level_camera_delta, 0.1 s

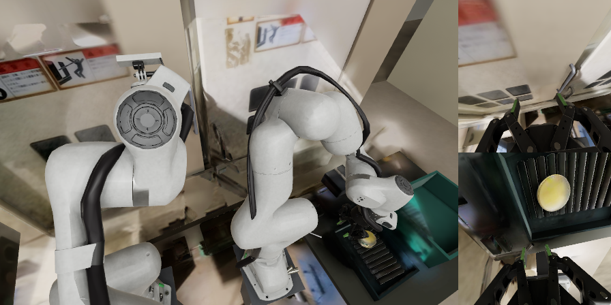R 469 953 371, -18 98 -1, 25 4 -97, 46. L -193 399 459, -28 61 74, 94 1 35, 88. Camera 1049, 0 77 63, 100 0 0

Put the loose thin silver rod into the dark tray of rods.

R462503508498528504499 L500500500
